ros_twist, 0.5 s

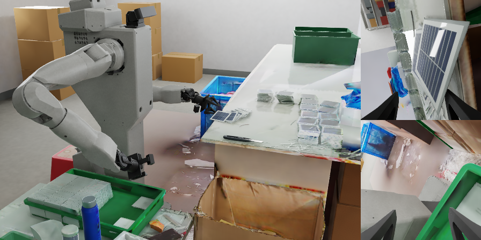R 222 -232 -61, 17 83 -52, 43 -54 -72, 59. L 399 417 45, 93 -23 -28, -23 20 -95, 53. Camera 912 -1659 753, -32 88 -34, 94 34 0

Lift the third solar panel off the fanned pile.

right_twist: {linear: {x: 0.056, y: 0.099, z: 0.086}, angular: {x: 0.32, y: -0.83, z: 0.36}}
right_gripper: {position: 0.058}
left_twist: {linear: {x: 0.008, y: -0.003, z: 0.012}, angular: {x: -0.05, y: -0.12, z: -0.01}}
left_gripper: {position: 0.000}
